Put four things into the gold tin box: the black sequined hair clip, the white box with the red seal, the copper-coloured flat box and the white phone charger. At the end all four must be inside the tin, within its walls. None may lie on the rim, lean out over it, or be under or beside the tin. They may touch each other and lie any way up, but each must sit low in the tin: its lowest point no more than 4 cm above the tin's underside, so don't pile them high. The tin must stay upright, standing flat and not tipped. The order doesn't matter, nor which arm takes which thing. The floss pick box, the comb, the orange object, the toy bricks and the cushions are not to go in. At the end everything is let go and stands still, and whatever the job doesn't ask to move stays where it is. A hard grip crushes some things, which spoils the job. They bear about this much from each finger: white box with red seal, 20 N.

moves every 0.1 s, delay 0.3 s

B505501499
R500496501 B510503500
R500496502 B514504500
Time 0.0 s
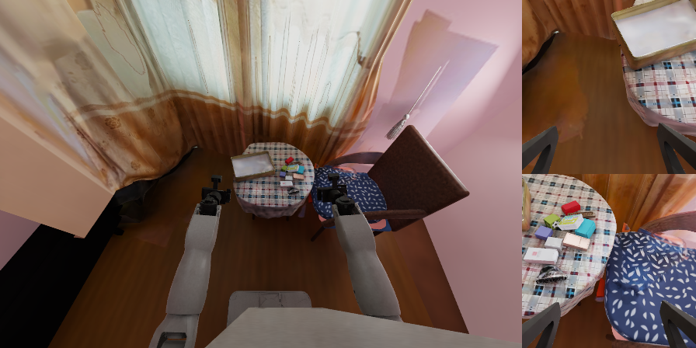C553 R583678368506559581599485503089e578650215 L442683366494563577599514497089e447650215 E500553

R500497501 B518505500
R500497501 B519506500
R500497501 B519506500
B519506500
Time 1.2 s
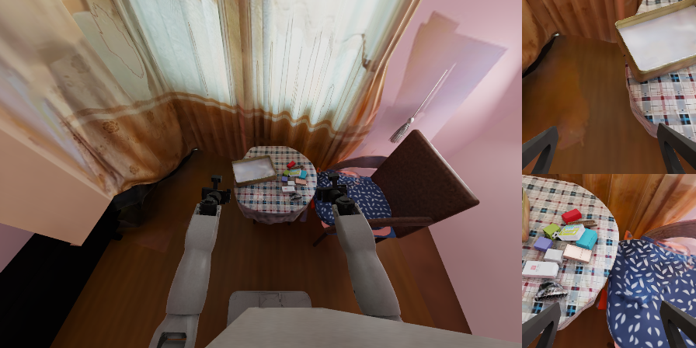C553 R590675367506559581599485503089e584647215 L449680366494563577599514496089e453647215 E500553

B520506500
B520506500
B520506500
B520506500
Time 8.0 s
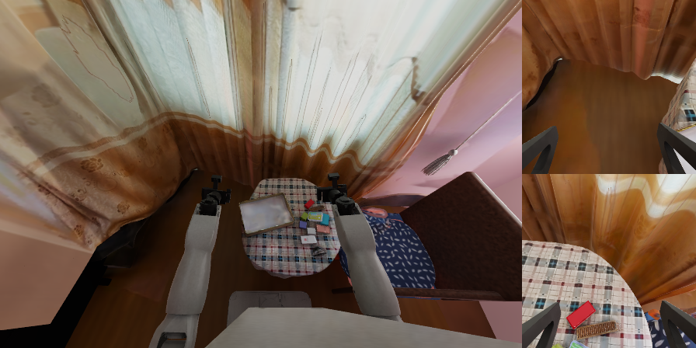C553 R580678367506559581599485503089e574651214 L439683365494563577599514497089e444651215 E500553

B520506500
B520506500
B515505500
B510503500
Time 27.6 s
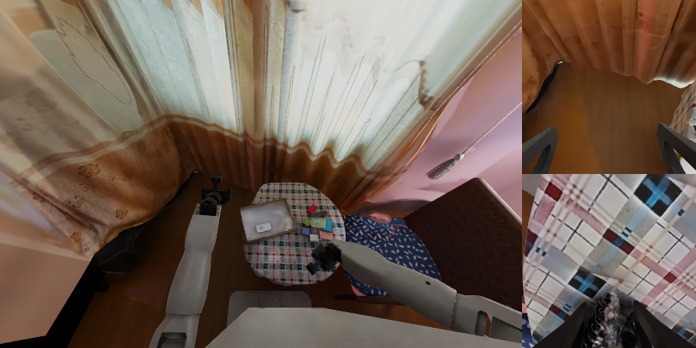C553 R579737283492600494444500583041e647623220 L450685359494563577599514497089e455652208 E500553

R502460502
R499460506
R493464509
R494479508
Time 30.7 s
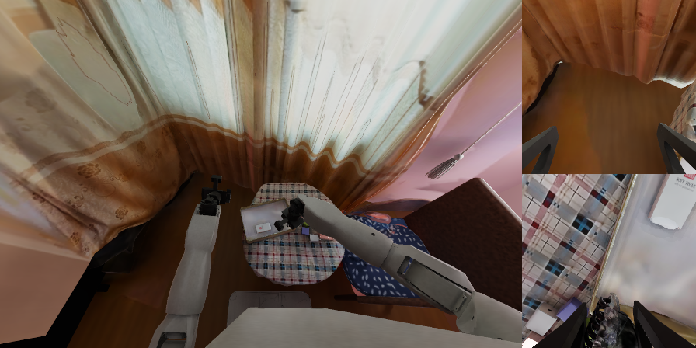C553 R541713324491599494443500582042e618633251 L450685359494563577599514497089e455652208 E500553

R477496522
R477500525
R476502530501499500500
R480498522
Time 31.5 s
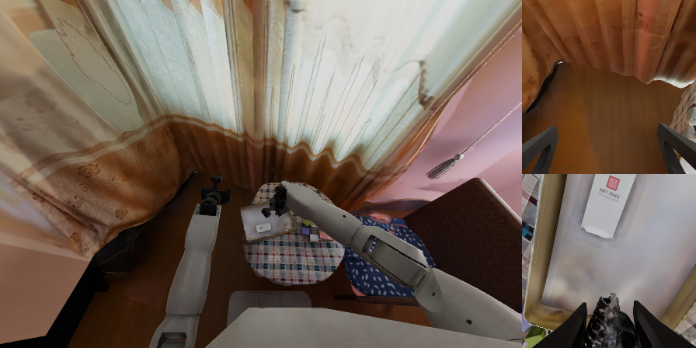C553 R526714340492599493442501581042e599633264 L450685359494563577599514497089e455652208 E500553

R492514503
R496513505
R500516504
R500514502
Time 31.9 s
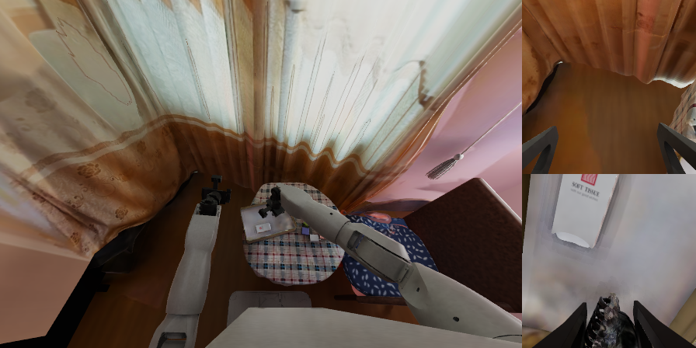C553 R523725343492599492441502581042e590633267 L450685359494563577599514497089e455652208 E500553

R499511501
R498507501
R497506501
R498507501
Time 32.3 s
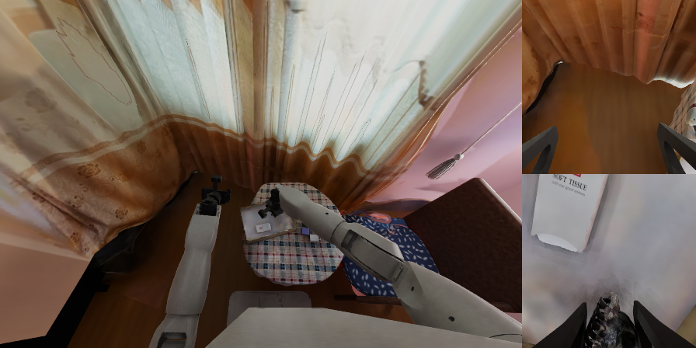C553 R523730344492599493442501581042e586634267 L450685359494563577599514497089e455652208 E500553

R499508501
R499508501
R498505501
R498502501500499500514
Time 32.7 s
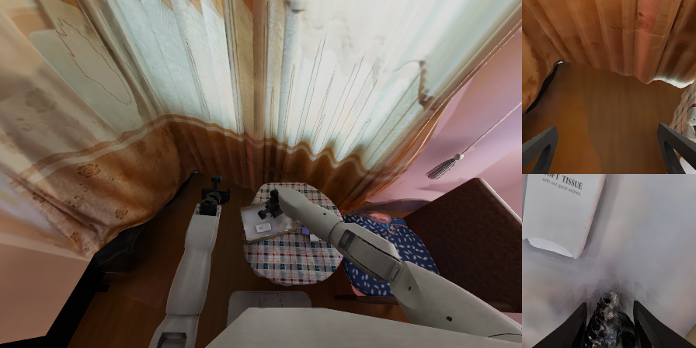C553 R523732344492599493442501581042e584634267 L450685359494563577599514497089e455652208 E500553

R498500502500499500513
R498499502501499500509
R499499502
hold
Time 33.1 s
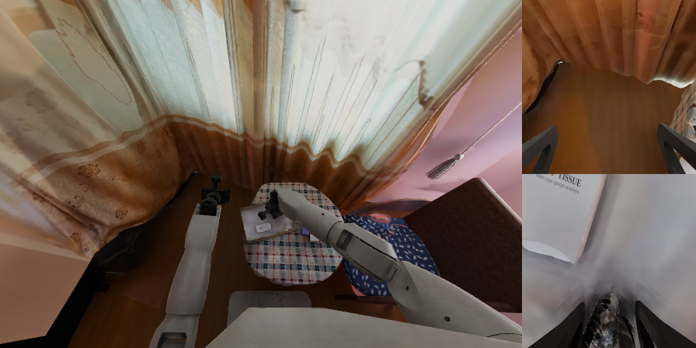C553 R523735344492599492441502581049e583634267 L450685359494563577599514497089e455652208 E500553

hold
hold
hold
hold
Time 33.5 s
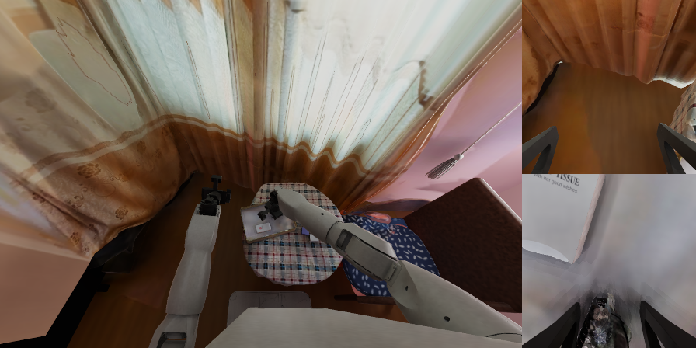C553 R523735344492599493441501581053e583634267 L450685359494563577599514497089e455652208 E500553

hold
R499489501
R498479501
R499465500500501501500
R506458501
R523459495500509499500
R536465488500516498500
R543483482500516498500
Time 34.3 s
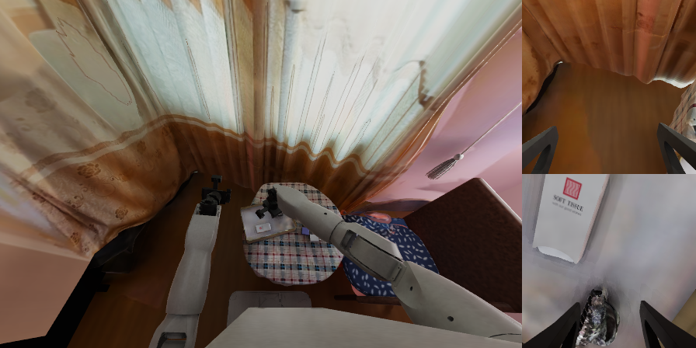C553 R520725344491599493440500580053e588634267 L450685359494563577599514497089e455652208 E500553

R544501478499513498500
R541508476498511498500
R537505478498511499500
R536502482499512499500
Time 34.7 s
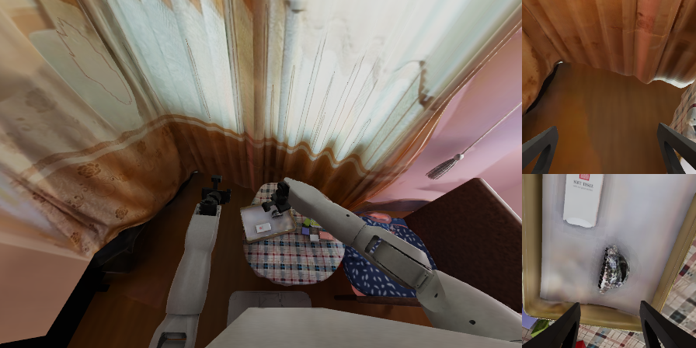C553 R531711343491600498456498590053e603633262 L450685359494563577599514497089e455652208 E500553

R537502483499512499500
R538502483499512499500
R538503481499512499500
R537504479499511499500
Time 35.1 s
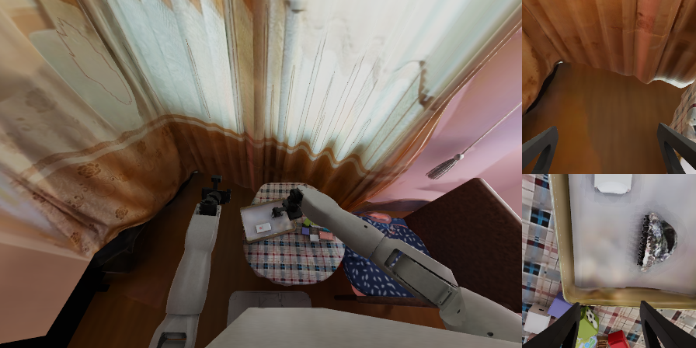C553 R545713335493600497470501596053e614634253 L450685359494563577599514497089e455652208 E500553

R537504479499511499500
R537503481500512499500
R537502482500512499500
R537503480499512499500
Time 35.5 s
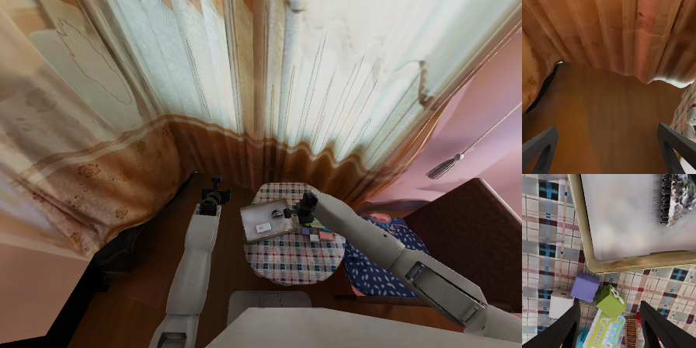C553 R559713329493600498486501599053e624633244 L450685359494563577599514497089e455652208 E500553

R537504479499512498500
R535503480499511498500
R522503486499506499500
R517507489499505500500
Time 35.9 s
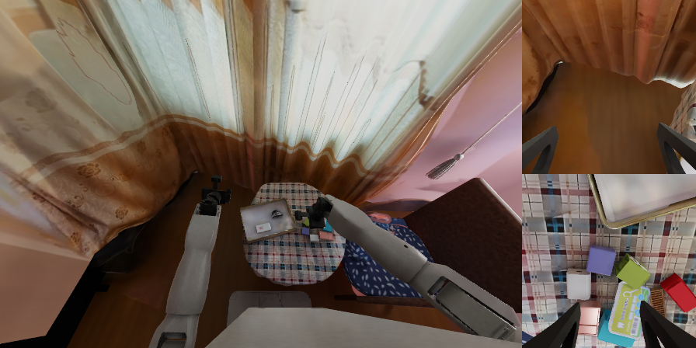C553 R573713324495600500503500600053e632631236 L450685359494563577599514497089e455652208 E500553

R516509492499505500500
R515510492499505500500
R512510491499504500500e499504487
R511509491499503500500e498505487
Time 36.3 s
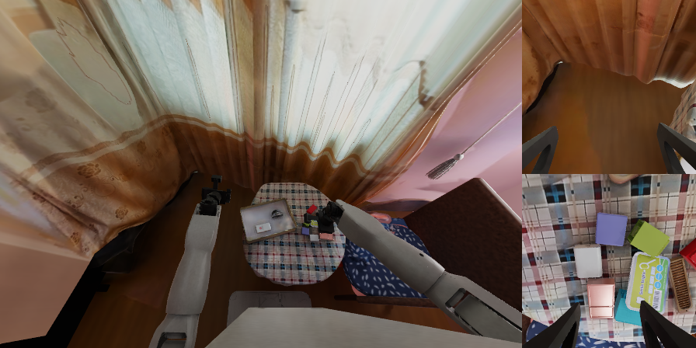C553 R583714320496600501512500599053e637630229 L450685359494563577599514497089e455652208 E500553

R506509493
R501510495
R499509497
R500508499
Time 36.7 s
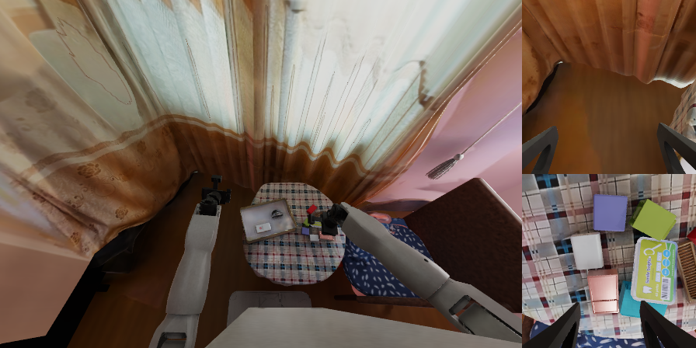C553 R588717318496600501518500598053e637631225 L450685359494563577599514497089e455652208 E500553

R501508499
R500508498
R500505498
R499503498
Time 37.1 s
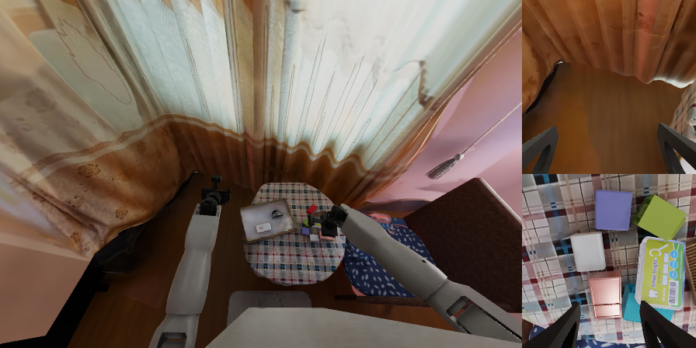C553 R588719317496600500518500598053e636631225 L450685359494563577599514497089e455652208 E500553

R500502498
R500502499
hold
hold
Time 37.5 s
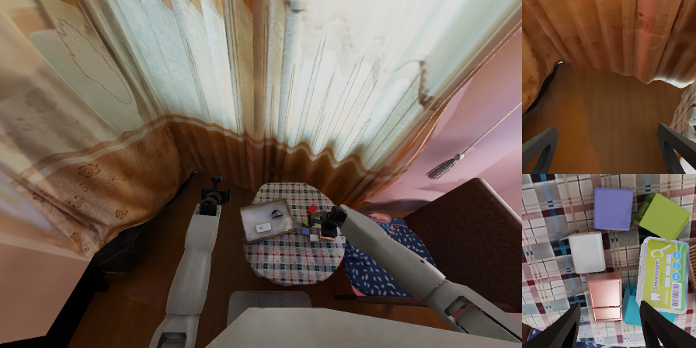C553 R588721317496600500518500598053e635632225 L450685359494563577599514497089e455652208 E500553

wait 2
R500508496500497500500
R499517492500494500500
R499526492499496499500
R499530495499498499500
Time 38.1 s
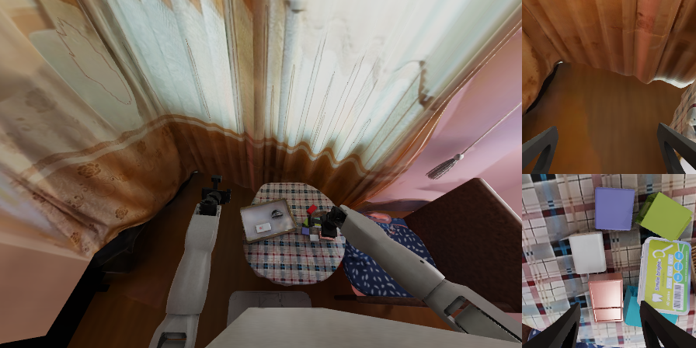C553 R588721317496600500517500599053e635632225 L450685359494563577599514497089e455652208 E500553

R498524499
R499516500
R501507501500500500495
R501501502500500500495
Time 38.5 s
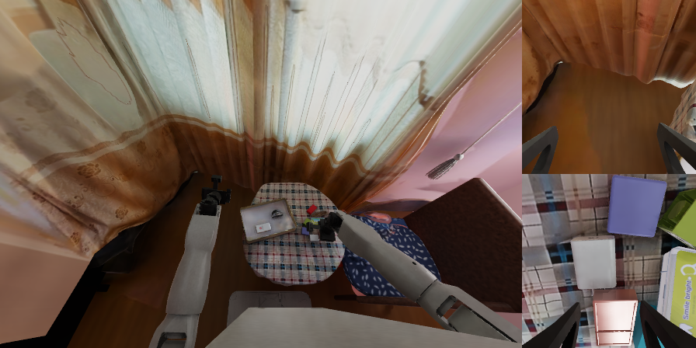C553 R588732314497600499512501599053e633634224 L450685359494563577599514497089e455652208 E500553

R501499502500500500491
R501499502500500500491
R501499502500500500491
R501499502500500500491
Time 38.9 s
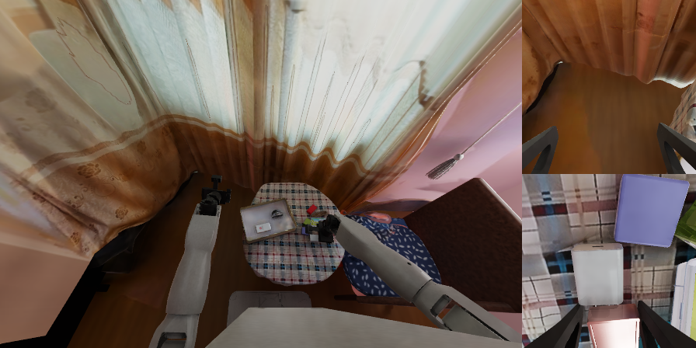C553 R588735313497600499511501599047e631635224 L450685359494563577599514497089e455652208 E500553

R500499502500500500495
R500499501500500500495
R500492501500500500495
R500485501500500500506
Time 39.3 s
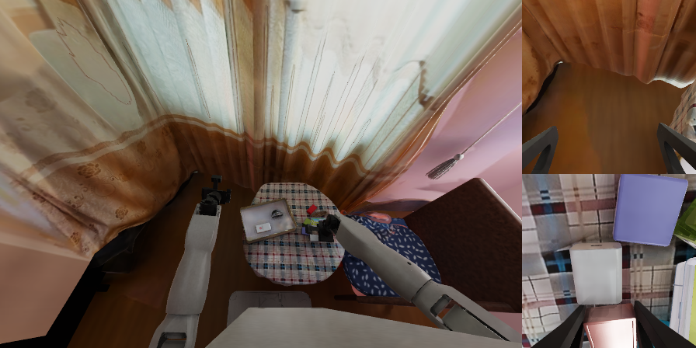C553 R588735314497600499511501599043e631635224 L450685359494563577599514497089e455652208 E500553

R498474501
R499466501
R496466503
R492469504
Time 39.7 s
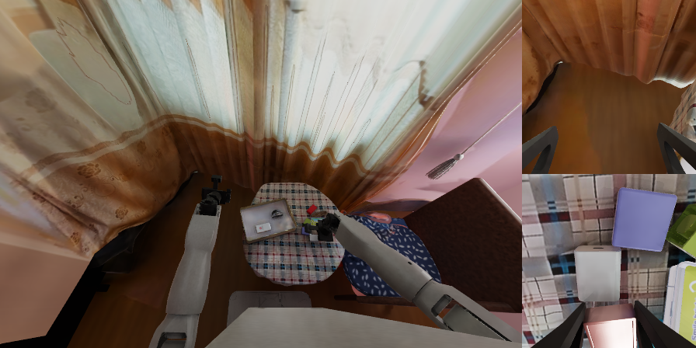C553 R586731314496600499511502599043e632634225 L450685359494563577599514497089e455652208 E500553

R494482503
R498493502
hold
R501501498
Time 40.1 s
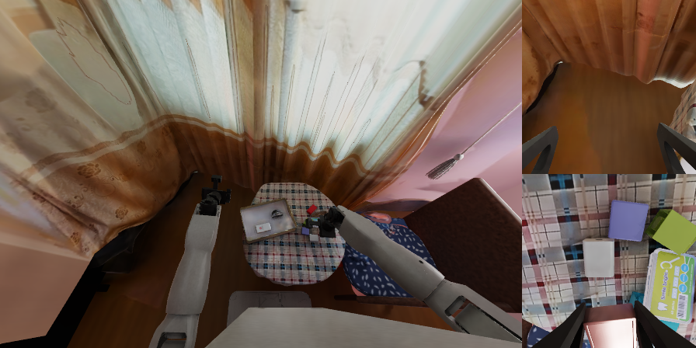C553 R585719316496600499511501599043e636631225 L450685359494563577599514497089e455652208 E500553

R501501498
R501501498
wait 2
R490497501500499499500
R479494504500498499500
R468492507500496500500
R460488514502495501500
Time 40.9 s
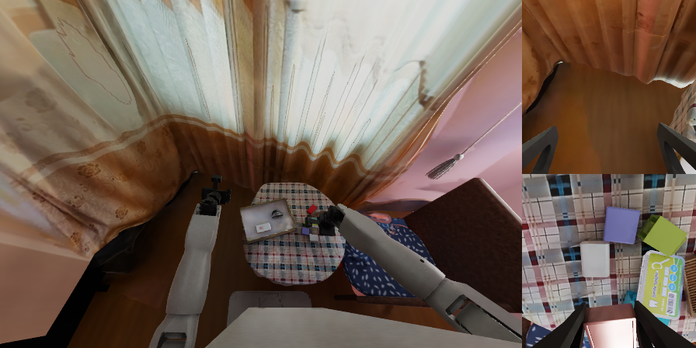C553 R584718316497600500511501599043e636631226 L450685359494563577599514497089e455652208 E500553

R467489514502497501500
R468491512501497501500
R466494511500496500500
R463494512501495500500e474511514
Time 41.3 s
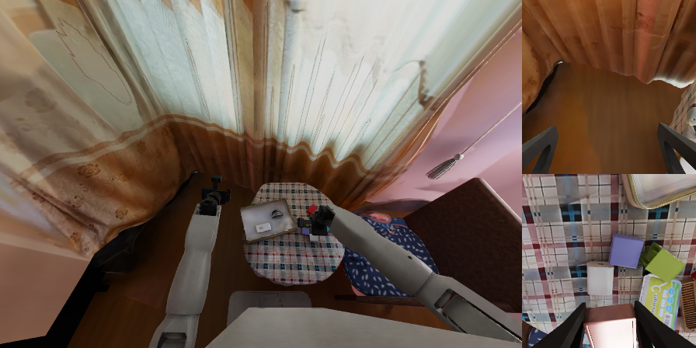C553 R573716317498600499506501600043e632633230 L450685359494563577599514497089e455652208 E500553

R460495513501496500500e471512513
R458497511501496501500
R460498508500495500500
R462497512501496500500
